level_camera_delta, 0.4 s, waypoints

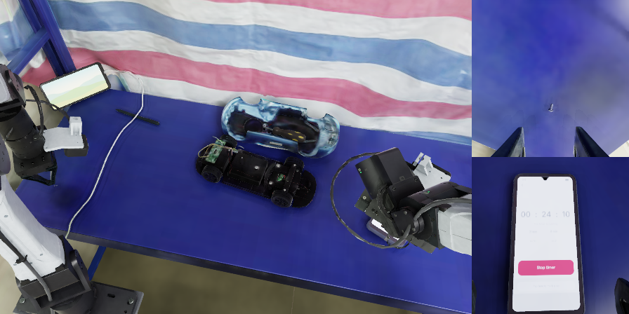R 322 622 332, 41 77 48, 77 -2 -63, 98. L -385 652 431, 0 100 -1, 41 0 -91, 36. Camera 698, 1 81 59, 100 -1 0

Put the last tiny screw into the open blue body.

R500500500500500500501 L501523498497500499499
